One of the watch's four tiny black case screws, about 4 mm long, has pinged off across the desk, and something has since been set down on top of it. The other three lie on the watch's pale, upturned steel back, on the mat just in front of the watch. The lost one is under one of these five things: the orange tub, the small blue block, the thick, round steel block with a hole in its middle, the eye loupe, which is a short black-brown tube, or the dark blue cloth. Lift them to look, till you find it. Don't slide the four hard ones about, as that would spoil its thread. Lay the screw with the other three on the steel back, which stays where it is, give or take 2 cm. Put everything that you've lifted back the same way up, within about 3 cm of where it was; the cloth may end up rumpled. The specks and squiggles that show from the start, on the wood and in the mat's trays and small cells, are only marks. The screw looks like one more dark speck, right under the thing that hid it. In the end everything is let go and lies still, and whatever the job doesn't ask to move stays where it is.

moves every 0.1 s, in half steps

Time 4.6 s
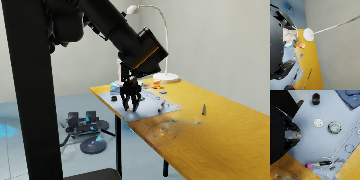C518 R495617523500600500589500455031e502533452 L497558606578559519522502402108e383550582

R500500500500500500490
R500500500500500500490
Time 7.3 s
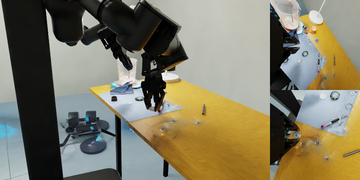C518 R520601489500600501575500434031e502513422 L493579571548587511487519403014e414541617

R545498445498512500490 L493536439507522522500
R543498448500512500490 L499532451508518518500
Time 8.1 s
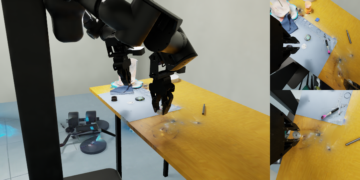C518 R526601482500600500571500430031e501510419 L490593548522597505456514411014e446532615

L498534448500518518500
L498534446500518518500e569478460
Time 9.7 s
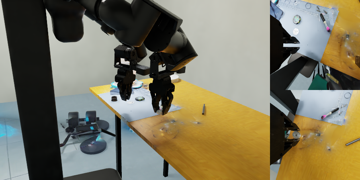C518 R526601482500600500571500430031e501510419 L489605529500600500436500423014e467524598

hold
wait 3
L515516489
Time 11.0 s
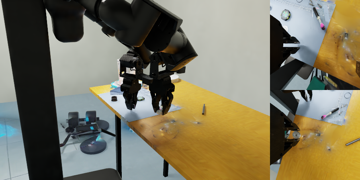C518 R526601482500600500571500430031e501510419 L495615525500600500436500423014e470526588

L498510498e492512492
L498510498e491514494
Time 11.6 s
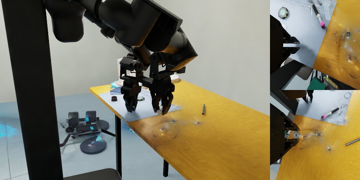C518 R526601482500600500571500430031e501510419 L496617525500600500436500423014e469527587

L498504500
L496504499
L496504499
L498504500
L498504500
L496504499
L496504499
L498504500
L498504500
L496504499
L496504499
L498504500
L498502500
L496500499
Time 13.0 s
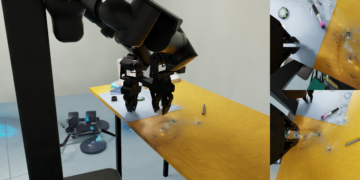C518 R526601482500600500571500430031e501510419 L496617525500600500436500423014e469527587

L496500499500502500486
L498500500500502500486
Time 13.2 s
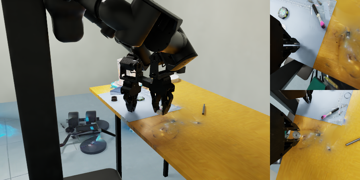C518 R526601482500600500571500430031e501510419 L495617524500600500436500423005e469527587

L498502500500500500493
hold
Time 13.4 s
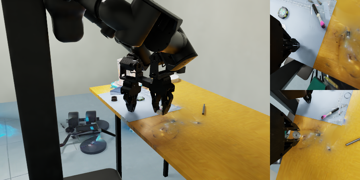C518 R526601482500600500571500430031e501510419 L495617524500600500436500423003e469528587

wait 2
L498486502
L498474502
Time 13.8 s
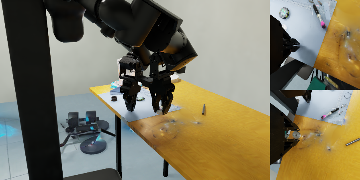C518 R526601482500600500571500430031e501510419 L495616524500600500436500423003e468527588

L491450510
L483432519
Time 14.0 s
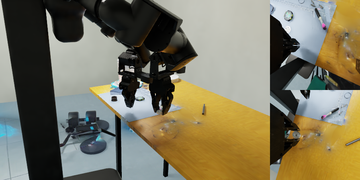C518 R526601482500600500571500430031e501510419 L493610526499600501436500423003e468527591

L491456512
L502486502
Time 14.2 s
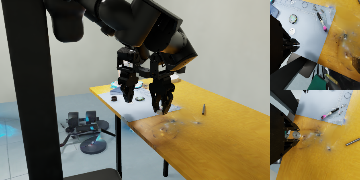C518 R526601482500600500571500430031e501510419 L492607527500600500436500423003e468526593

L504498501
hold
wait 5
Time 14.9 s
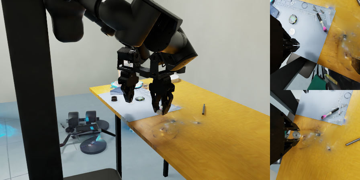C518 R526601482500600500571500430031e501510419 L492607527500600500436500423003e468526594

hold
L502502529
L505502559498496500497
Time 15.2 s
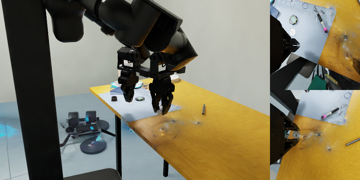C518 R526601482500600500571500430031e501510419 L492607528500600500436500423003e468526595

L507504576
L504504571500496500497
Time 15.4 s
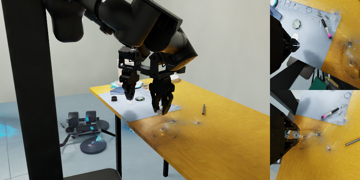C518 R526601482500600500571500430031e501510419 L493607538500600499438500422003e465525602

L504504571500496500497
L505504569500496500497
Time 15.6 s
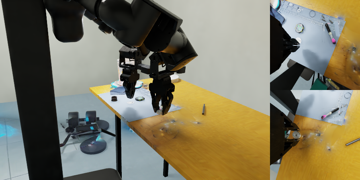C518 R526601482500600500571500430031e501510419 L494608545500600499439499421003e463524607

L504528546
L502550525
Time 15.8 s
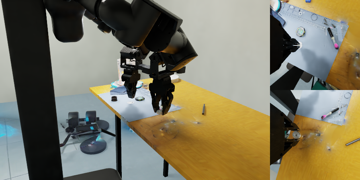C518 R526601482500600500571500430031e501510419 L495610549501600499439500421003e461523609

L494542509
L491524502
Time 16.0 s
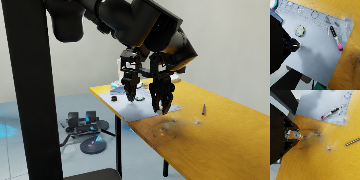C518 R526601482500600500571500430031e501510419 L495615550501600499439500421003e460525608

L497510497500498502514
L496506499502498502509
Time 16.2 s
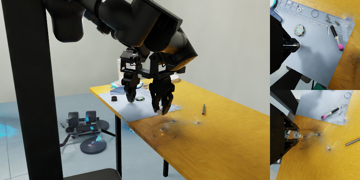C518 R526601482500600500571500430031e501510419 L494615550500600499440499420008e460525608

L498502498500500500506
hold
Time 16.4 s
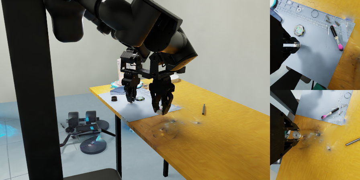C518 R526601482500600500571500430031e501510419 L495615550500600499440500420012e460525608

L496502499
L496502499
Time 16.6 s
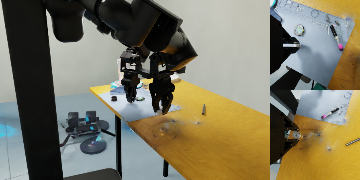C518 R526601482500600500571500430031e501510419 L494615550500600499440499420012e460525608

L496484501
L495464503
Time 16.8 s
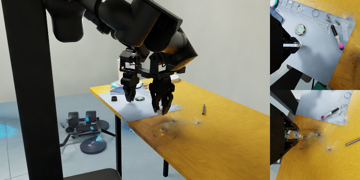C518 R526601482500600500571500430031e501510419 L494615550500600499440499420012e460525608

L489440514
L481426522
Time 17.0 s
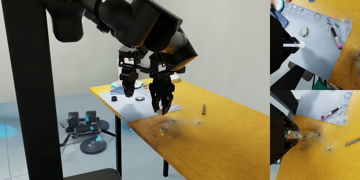C518 R526601482500600500571500430031e501510419 L491607551499600499440499420012e459523612

L488454516
L501484506
